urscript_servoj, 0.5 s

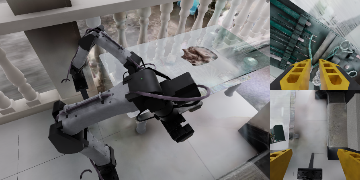R joints -13 76 97 -83 -6 -12, 276 -354 307, 49 1 -87, 2 -100 0, 94. L joints -45 123 91 -57 -9 -92, 311 40 22, 14 10 -98, 73 -69 3, 15. Camera 39 -555 791, 26 59 -76, 92 -40 0
servoj([-0.2262, 1.3310, 1.7003, -1.4437, -0.1105, -0.2070]) # right
rq_move(0) # right
servoj([-0.7864, 2.1432, 1.5909, -0.9915, -0.1656, -1.5972]) # left
rq_move(214) # left

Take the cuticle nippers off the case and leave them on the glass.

servoj([-0.7865, 2.1291, 1.5768, -1.0205, -0.1632, -1.5969]) # left
rq_move(218) # left
